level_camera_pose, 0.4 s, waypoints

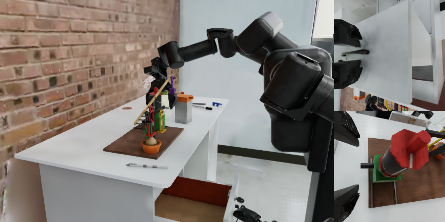R -22 355 1255, 7 87 -49, -91 26 33, 82. L 236 602 786, -63 13 76, -9 -99 9, 29. Camera 423, 0 27 96, 100 0 0
R495589564507587451409526533082 L559650447437513576491401509029

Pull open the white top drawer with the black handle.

R495589564507587451409526533030 L559651446437514576491401510030
